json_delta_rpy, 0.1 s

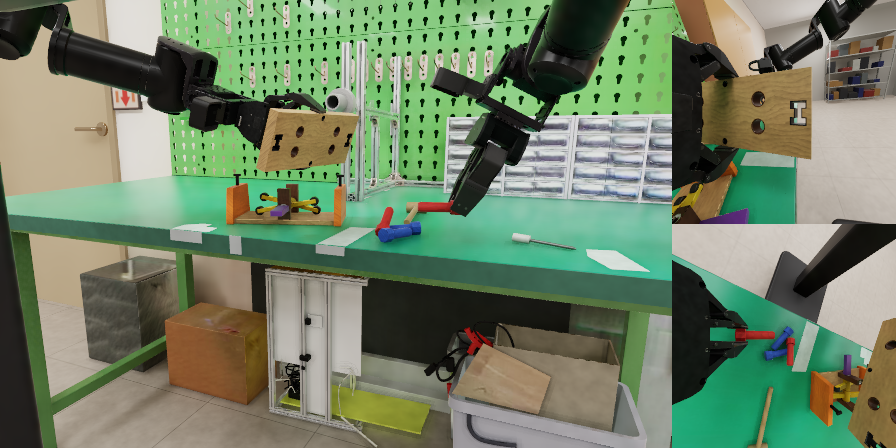R 456 -314 63, -15 42 -89, 94 35 1, 21. L 435 -70 161, 9 -94 -33, 6 34 -94, 96. Camera -280 -426 172, 90 40 -19, 41 -91 0

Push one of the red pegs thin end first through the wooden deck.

{"right": {"position": {"x": 1.3, "y": 13.8, "z": 4.9}, "rotation": {"roll": 1.8, "pitch": 0.6, "yaw": -2.6}, "grip": 0.00}, "left": {"grip": 0.50}}
